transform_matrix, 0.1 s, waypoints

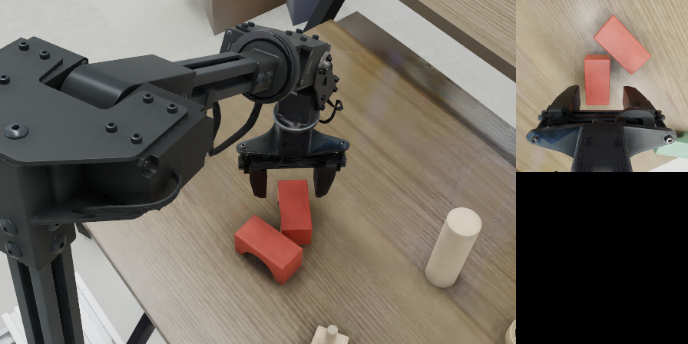R 283 120 62, -2 -1 -100, -81 59 1, 48. Camera 21 -159 576, 38 47 -80, 78 -62 0
matrix: -0.588 -0.809 -0.020 0.283 -0.809 0.588 -0.007 0.120 0.017 0.012 -1.000 0.062; gripper: 0.048

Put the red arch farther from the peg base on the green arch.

matrix: -0.594 -0.804 -0.011 0.283 -0.804 0.595 -0.003 0.120 0.008 0.007 -1.000 0.054; gripper: 0.047
